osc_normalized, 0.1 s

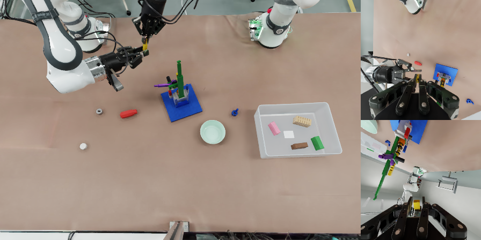R 312 -125 322, -55 81 -21, -74 -59 -31, 29. L 291 -110 355, 30 -35 -89, -44 78 -45, 5. Camera 871 50 1022, -35 -4 -94, 0 100 -4

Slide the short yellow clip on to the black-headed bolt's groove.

[0.000, 0.000, 0.000, 0.000, 0.000, 0.000, 0.32, 0.000, 0.000, 0.000, 0.000, 0.000, 0.000, 1.00]
